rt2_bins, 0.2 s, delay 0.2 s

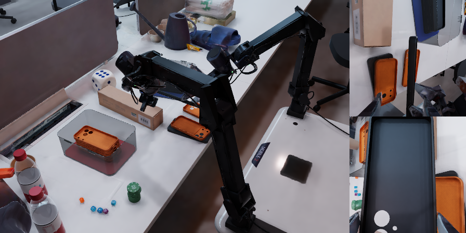R 334 16 143, 56 54 -63, -2 -75 -66, 81. L 405 110 207, 16 -66 -73, 3 -74 68, 46. Camera -120 866 853, 40 -66 -63, -85 -52 0

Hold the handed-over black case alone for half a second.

0 129 128 128 127 128 129 61 128 128 128 128 128 129 124
